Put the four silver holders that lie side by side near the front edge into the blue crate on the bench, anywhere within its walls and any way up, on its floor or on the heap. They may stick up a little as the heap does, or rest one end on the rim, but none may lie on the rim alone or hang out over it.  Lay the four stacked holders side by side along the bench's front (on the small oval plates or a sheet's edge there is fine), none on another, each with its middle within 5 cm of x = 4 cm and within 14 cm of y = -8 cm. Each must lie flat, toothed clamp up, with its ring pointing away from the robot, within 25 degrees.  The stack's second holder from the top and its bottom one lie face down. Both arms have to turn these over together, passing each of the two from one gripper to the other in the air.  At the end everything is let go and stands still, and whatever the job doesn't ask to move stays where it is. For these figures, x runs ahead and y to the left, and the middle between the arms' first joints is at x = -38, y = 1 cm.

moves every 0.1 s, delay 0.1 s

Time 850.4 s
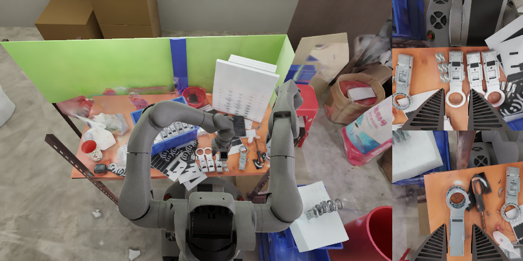C557 R608792420494599486401496511049e589675369 L530795402500599513400500500049e472654368

R504500499
R503500499
R503499500
R502499500
hold
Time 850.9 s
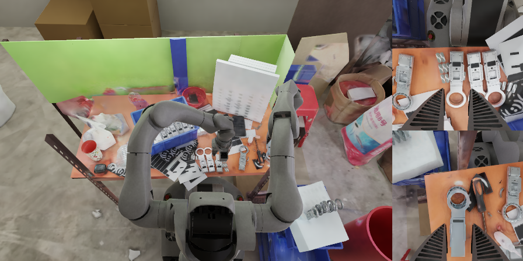C557 R609792419495599486401496511049e589675369 L531795402500599514400500500049e472656368

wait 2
R501506495 L501511506500501500495
R500513490498500500500 L501521512500502500495
R496517492e498506502 L501528506
R496521493499501500500 L501531500
R499518495 L501524497
R499514497 L501515498
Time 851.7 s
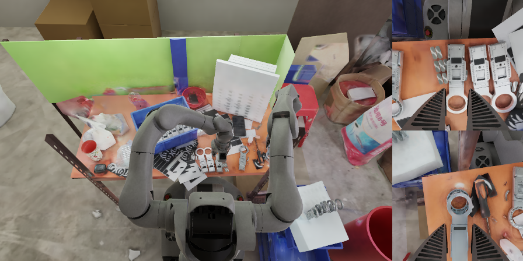C557 R609798417495599485401497512049e589676370 L531806406500599514400500502044e475662370

R499511498 L501508500
R499508499 L501506501
R499506500 L500504501
R499504500 L500502500
R499503499499500500460 L500501500501499500460
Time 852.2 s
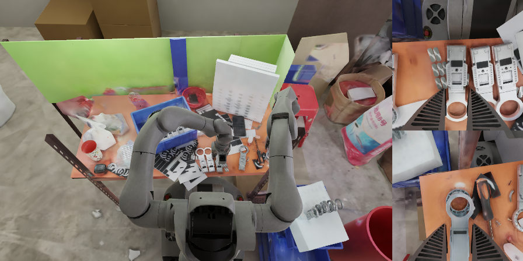C557 R609802416495599485401497512049e589678370 L531810406501599513400500502044e476665371

R499502499499500500460 L500501500500500500460
R500502498500500500469 L499500499500500501470e497503502
R500502498500500500470 L499500499500500501470
R500501498499500500470 L499501499500499500470
R500495498 L499495499
